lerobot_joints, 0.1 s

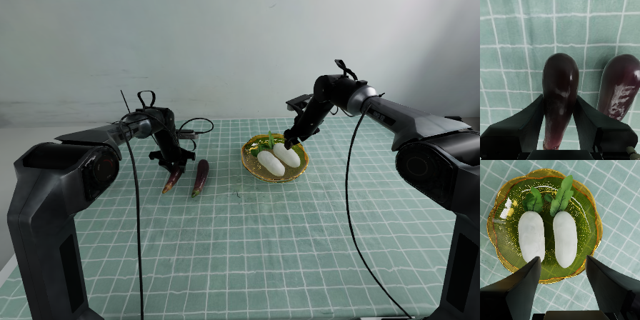R joints 15 123 -111 4 64 -19, 486 -153 134, 27 15 -95, 54 -84 3, 62. L joints -6 125 -98 2 63 -7, 450 255 49, 6 5 -100, 0 -100 -5, 37. Camera 6 28 539, 70 1 -71, -1 -100 -2
{"right_j1.pos": 14.8, "right_j2.pos": 122.9, "right_j3.pos": -110.8, "right_j4.pos": 4.4, "right_j5.pos": 63.9, "right_j6.pos": -19.3, "right_grip.pos": 60, "left_j1.pos": -5.7, "left_j2.pos": 124.6, "left_j3.pos": -98.1, "left_j4.pos": 2.0, "left_j5.pos": 62.8, "left_j6.pos": -6.6, "left_grip.pos": 36}

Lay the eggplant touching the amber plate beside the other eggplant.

{"right_j1.pos": 14.8, "right_j2.pos": 122.9, "right_j3.pos": -110.8, "right_j4.pos": 4.4, "right_j5.pos": 63.9, "right_j6.pos": -19.3, "right_grip.pos": 61, "left_j1.pos": -6.0, "left_j2.pos": 126.2, "left_j3.pos": -98.5, "left_j4.pos": 2.8, "left_j5.pos": 61.2, "left_j6.pos": -7.9, "left_grip.pos": 0}
